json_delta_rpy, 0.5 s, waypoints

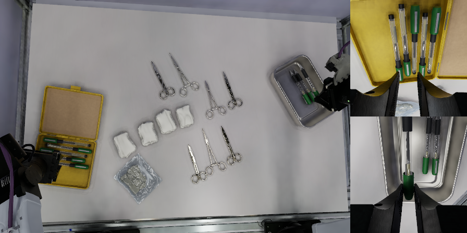R 442 -356 126, 37 22 -90, 51 -86 0, 15. L 248 446 78, 16 16 -98, 97 -19 13, 25. Camera 303 199 850, 10 -13 -99, -1 -99 13

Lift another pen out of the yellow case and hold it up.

{"right": {"position": {"x": -0.9, "y": -17.4, "z": -24.8}, "rotation": {"roll": 0.1, "pitch": 2.3, "yaw": -1.4}, "grip": 0.00}, "left": {"position": {"x": -7.2, "y": 6.7, "z": -25.5}, "rotation": {"roll": 0.4, "pitch": 3.1, "yaw": 2.5}, "grip": 0.31}}
